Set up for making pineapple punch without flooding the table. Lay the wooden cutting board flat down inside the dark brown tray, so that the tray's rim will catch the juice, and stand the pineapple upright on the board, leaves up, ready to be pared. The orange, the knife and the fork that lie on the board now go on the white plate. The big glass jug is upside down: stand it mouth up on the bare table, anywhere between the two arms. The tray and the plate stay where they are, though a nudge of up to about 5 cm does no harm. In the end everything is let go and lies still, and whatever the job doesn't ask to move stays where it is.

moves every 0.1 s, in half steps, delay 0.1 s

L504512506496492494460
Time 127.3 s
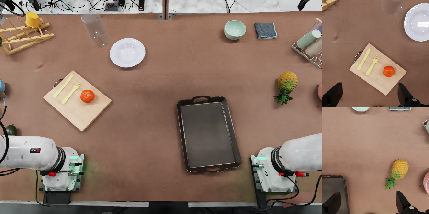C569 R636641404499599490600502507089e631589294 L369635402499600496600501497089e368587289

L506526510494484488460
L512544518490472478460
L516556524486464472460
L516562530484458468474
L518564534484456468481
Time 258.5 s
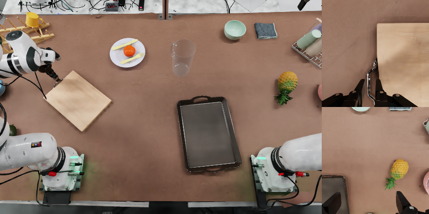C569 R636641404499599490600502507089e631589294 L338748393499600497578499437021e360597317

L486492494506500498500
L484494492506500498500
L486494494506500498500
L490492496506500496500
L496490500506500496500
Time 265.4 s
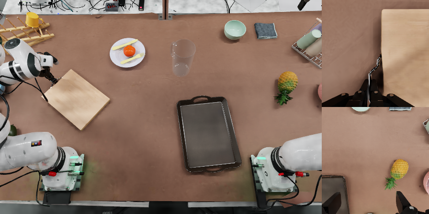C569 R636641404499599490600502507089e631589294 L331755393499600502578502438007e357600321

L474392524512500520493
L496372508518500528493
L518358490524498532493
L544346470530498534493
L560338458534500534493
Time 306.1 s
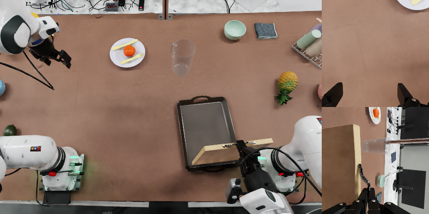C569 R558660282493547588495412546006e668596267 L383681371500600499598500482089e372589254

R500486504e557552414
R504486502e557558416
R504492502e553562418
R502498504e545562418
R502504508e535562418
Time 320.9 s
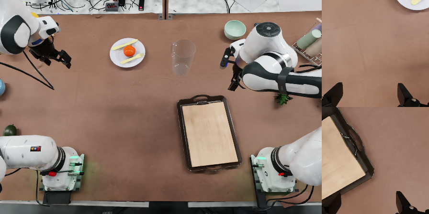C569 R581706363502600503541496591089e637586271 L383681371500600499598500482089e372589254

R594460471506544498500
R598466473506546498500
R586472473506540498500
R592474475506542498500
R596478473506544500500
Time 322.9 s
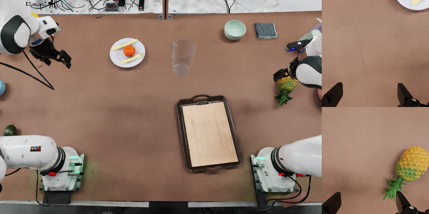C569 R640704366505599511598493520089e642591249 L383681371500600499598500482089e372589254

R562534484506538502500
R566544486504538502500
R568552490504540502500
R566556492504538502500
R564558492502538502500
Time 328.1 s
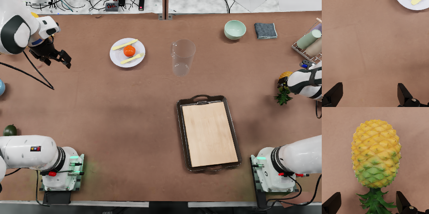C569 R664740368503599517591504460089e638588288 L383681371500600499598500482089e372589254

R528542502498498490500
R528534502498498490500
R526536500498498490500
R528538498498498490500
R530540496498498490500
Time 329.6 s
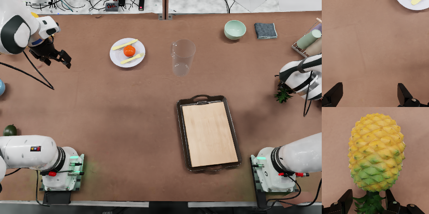C569 R665745370505598519592503461057e633590299 L383681371500600499598500482089e372589254

R514524482494500496490
R512524482494502496490
R512524482492502496490
R512524482492502498490
R512524482492502498490
R512524482492502498490
R512524482492502498490
R512524482492502498490
R512524482492502498490
R512524482492502498490
R512524482492502498490
R512524482492502498490
R512524482492502498519
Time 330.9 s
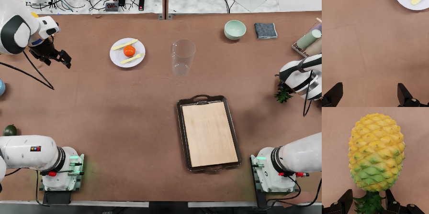C569 R665745370505598519592503461057e633590300 L383681371500600499598500482089e372589254

R512524482492502498519
R512524482492502498519
R512522482494502498515
R508512492
R502498504
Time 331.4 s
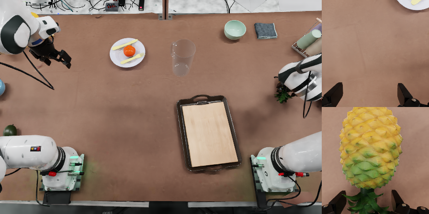C569 R667749367506599515592500460076e633591303 L383681371500600499598500482089e372589254

R496490510
R492486508
R492488504
R494488502
R494490500
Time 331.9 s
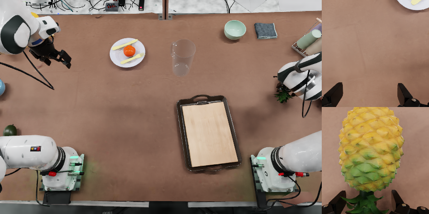C569 R668749368507599515592499460076e633592305 L383681371500600499598500482089e372589254

R494490498
R494494498
R494498498
R496502496
R498508496
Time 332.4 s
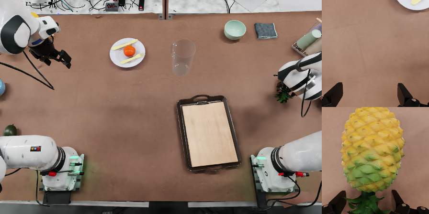C569 R667749368507598517592501460076e633592304 L383681371500600499598500482089e372589254

R498506496
R500506498
R500506498
R500506498
R500506500498500498460
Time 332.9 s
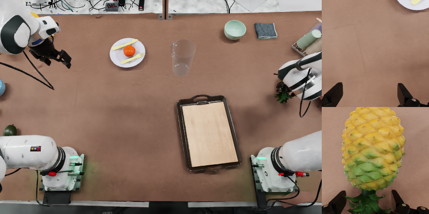C569 R667749368506598517592501460076e633592304 L383681371500600499598500482089e372589254

R502504500498500498460
R502506500498500498460
R502506498498500498460
R500506496498500500460
R500506496496500500460
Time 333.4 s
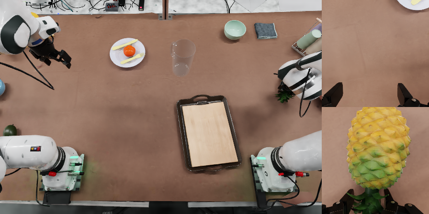C569 R667749368506598518592501460052e633592304 L383681371500600499598500482089e372589254

R500506496496500500460
R500506496496500500460
R496508496
R496508496
R496508496
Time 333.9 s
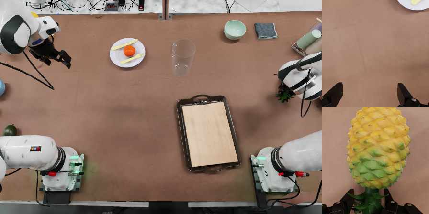C569 R667749368507598517592501461052e633592304 L383681371500600499598500482089e372589254

R496508496
R496508494
R498508494
R498508494
R498508494
R498508494
R498508494
R498508494
R498508494
R498476494
R500444492
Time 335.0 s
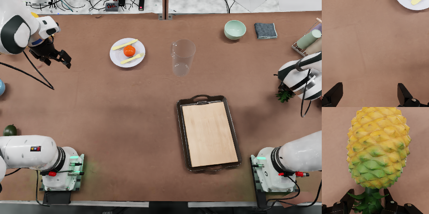C569 R667749368507598517592500461051e633591303 L383681371500600499598500482089e372589254

R500406486e559464340
R494368484e565462286
R478332480502502510490e564464240
R478342484506502510490e554470258
R478326484506504514490e542486252
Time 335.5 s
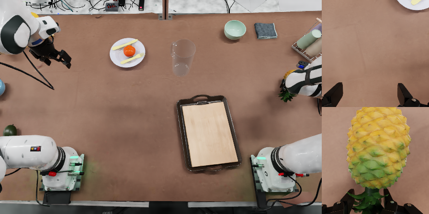C569 R667742366509599507592495462051e637589293 L383681371500600499598500482089e372589254

R460342478496502520490
R436362468482500526490
R420382471472498528490
R408396477466498530490
R404414481468498528490
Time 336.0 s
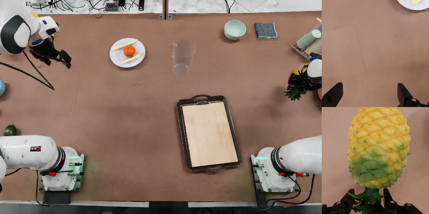C569 R659720357496600493591500459051e643587265 L383681371500600499598500482089e372589254

R404428483470496526490
R416440487476498524490
R416448485476498524490
R414452485476500522490
R410456483476500522490
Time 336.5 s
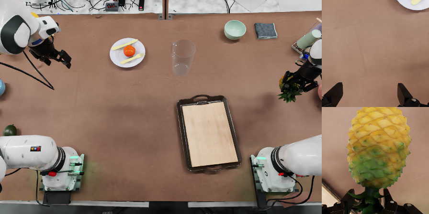C569 R644711349483594471591504459051e644588265 L383681371500600499598500482089e372589254

R430464496484500516490
R428468496484500516490
R422468493482500518490
R410464485480500522490
R424468493484500518490
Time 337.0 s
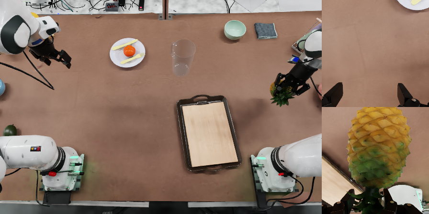C569 R631708342475586456591506459051e643587269 L383681371500600499598500482089e372589254

R420470493484500518490
R414470489484500518490
R404468483480500520490
R418470493486500518490
R416472491486502518490
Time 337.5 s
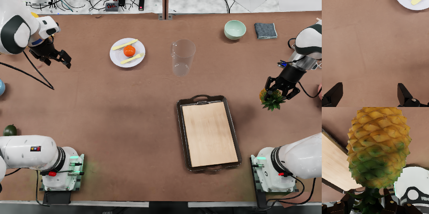C569 R617705335468577444590507458051e641587273 L383681371500600499598500482089e372589254

R412472489484502520490
R402470483480502522490
R418472491486500518490
R416474491484500518490
R410474487484502520490
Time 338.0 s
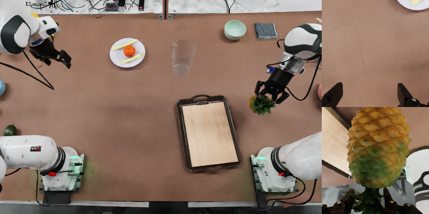C569 R604704328463566435590508457051e639587278 L383681371500600499598500482089e372589254

R400470483480502522490
R416474491484502520490
R414476489484502520490
R410476487482502520490
R400474483480502522490
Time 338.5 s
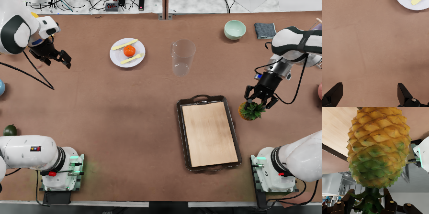C569 R591702322458554427589509456050e635587284 L383681371500600499598500482089e372589254

R416478489486502520490
R414480489484502522490
R408478487482502524490
R398476483480504526490
R414482491486502524490
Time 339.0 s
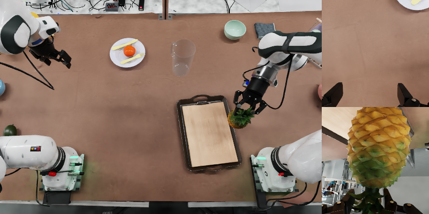C569 R578700314454539420588508453050e629588290 L383681371500600499598500482089e372589254

R412488489486502526490
R414490491484502526490
R414490493484502528490
R426492499488502524490
R440504506494502522490
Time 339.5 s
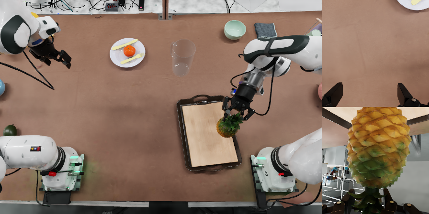C569 R565700307452525416588507452050e622590297 L383681371500600499598500482089e372589254

R452510514498504520490
R460512518502506520490
R462508520502506518490
R464506520504506518490
R466500520504504518490
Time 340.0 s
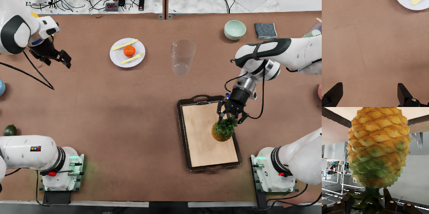C569 R561705306452519414588507452050e616593303 L383681371500600499598500482089e372589254

R468500522506504518490
R468502522506506516490
R470504522506506516490
R470502522506506516490
R470500522508506516490
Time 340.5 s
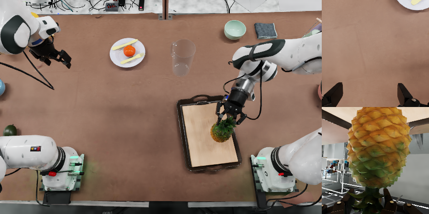C569 R561707305452518414588507453050e614594306 L383681371500600499598500482089e372589254

R470496524508506516490
R470492524508506516490
R470490524508506516490
R470490522508506516490
R476492518506504512490
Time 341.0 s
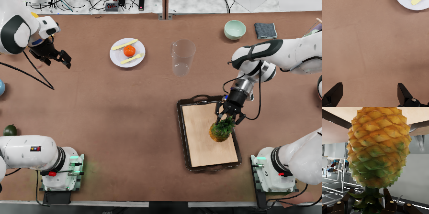C569 R560708306451518415587510452050e613595307 L383681371500600499598500482089e372589254

R486496512504504508490
R494498508
R500500504
R502500504
hold
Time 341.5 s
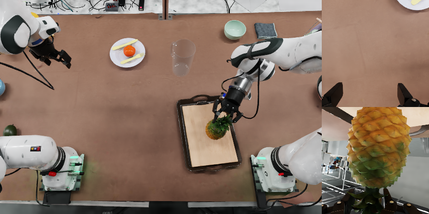C569 R557707308449517416586515451050e613595307 L383681371500600499598500482089e372589254

hold
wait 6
R500506500
R500512502
R498514504
R498518506500498498490
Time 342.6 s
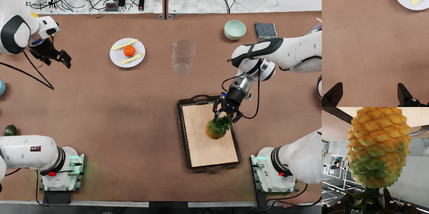C569 R557708308448517416586515450050e613595307 L383681371500600499598500482089e372589254

R498520508
R496516508
R496518508
R498520506
R498518506
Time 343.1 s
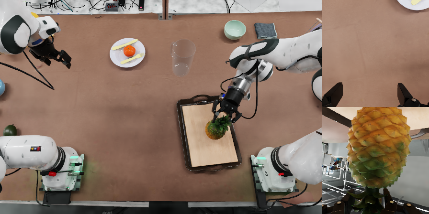C569 R557710309449517416586513451050e611597309 L383681371500600499598500482089e372589254

R500518506
R500520506
R498516504
R498518504
R498518504
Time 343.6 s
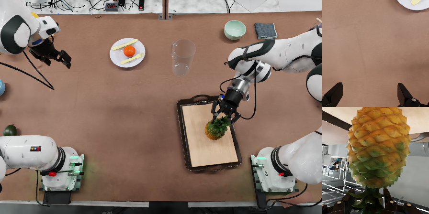C569 R557713309449517416586513451050e609598311 L383681371500600499598500482089e372589254

R500514504
R500512504
R500510506
R500510506
R500510506
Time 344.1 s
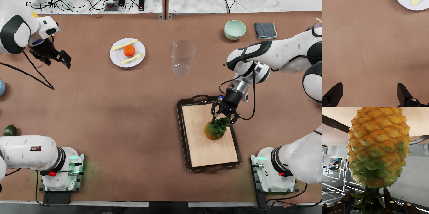C569 R557715309449517416586513451050e608599312 L383681371500600499598500482089e372589254

R500512504
R498512504
R500514504
R500516504
R500500500500500500490
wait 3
R500500500500500500540
R500500500500500500540
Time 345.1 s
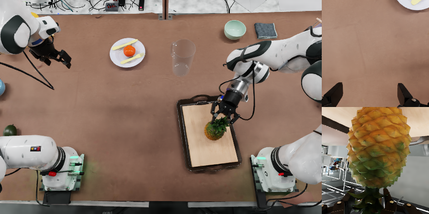C569 R557716309449517416586513451050e608600313 L383681371500600499598500482089e372589254

R500500500500500500540
R500500500500500500533
R500500500500500500521
R500500500500500500509
hold
